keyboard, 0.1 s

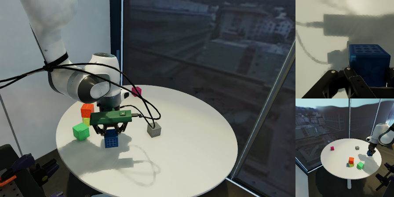R -112 480 539, 2 100 1, -98 2 -21, 44. Camera 578, 4 47 88, 100 -8 0

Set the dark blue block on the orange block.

> a8 r5 w11 x40
